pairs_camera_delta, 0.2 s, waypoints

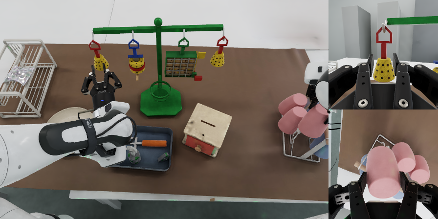R 511 15 708, 23 55 81, -34 -73 59, 64. L -235 -149 773, -24 -92 32, 97 -21 12, 36. Camera 856, 0 -52 -85

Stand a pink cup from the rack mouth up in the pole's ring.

R: position x=-13 y=-4 z=-23 rotation rx=-0.2 ry=-3.5 rz=-0.6 grip=-40 | L: position x=+1 y=-1 z=+3 rotation rx=+0.3 ry=+0.1 rz=-0.2 grip=+1
